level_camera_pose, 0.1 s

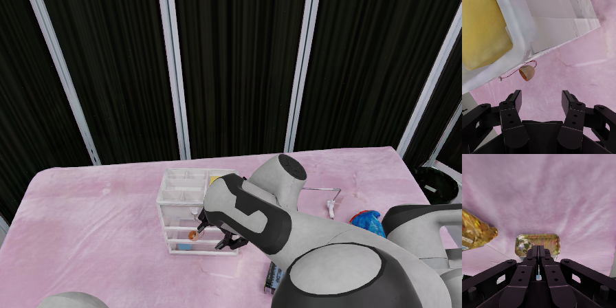R 255 858 422, -66 71 24, -34 0 -94, 1. L -59 760 507, -53 84 8, 73 50 -46, 52. Camera 940, -1 68 73, 100 1 0
R564715356434571524466500406001 L485690377447584508573550454052

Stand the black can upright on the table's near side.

R564715356434571524466500406000 L488686373448585509572549451052
